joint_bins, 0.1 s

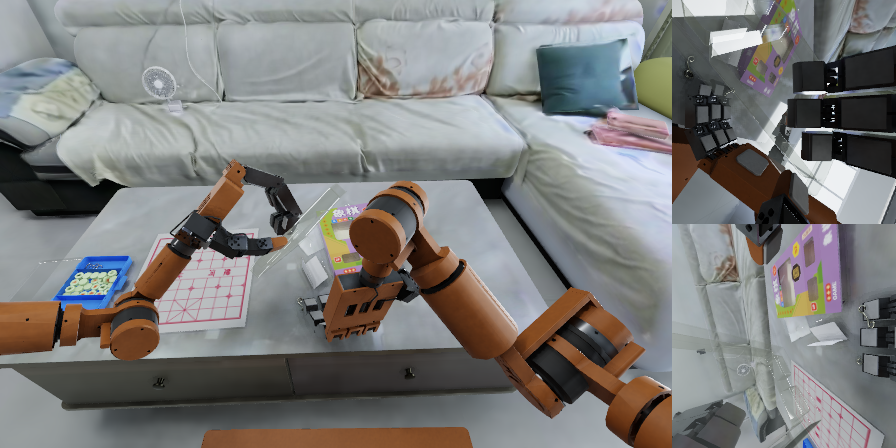R joints 154 -107 -126 -69 -139 -118 39, 558 -45 144, 99 12 10, 6 -89 44, 114, tips -128 -30 147, -227 -163 110, -204 -195 108, -176 -221 95. L joints -155 -60 17 87 95 -65 -14, 510 89 272, -25 -69 -68, 95 -30 -5, 15, tips -135 66 122, -121 93 117, -85 107 115, -64 132 105. Torso joints 221. Base. Camera 88 1 681, 74 0 -67, -1 -100 0

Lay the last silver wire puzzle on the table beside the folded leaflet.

129 127 134 133 129 130 135 255 128 128 128 128 128 128 128 128 128 128 128 128 134 132 115 130 137 137 127 29 128 128 128 128 128 128 128 128 128 128 128 128 128 128 128 128
